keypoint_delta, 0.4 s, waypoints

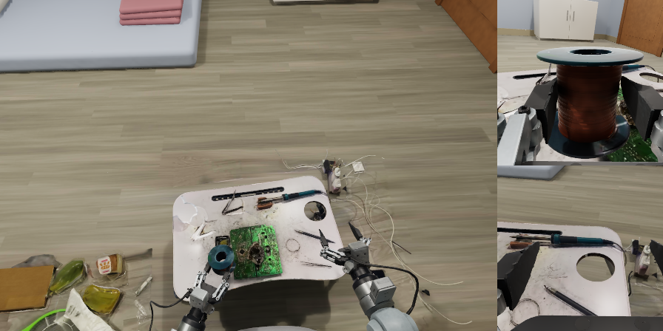R 261 801 300, -21 26 94, 97 -2 23, 92. L -82 870 218, 38 -1 92, 92 -9 -38, 51. Camera 1219, 0 84 55, 100 0 0

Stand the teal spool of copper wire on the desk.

L425536482444507525519494488
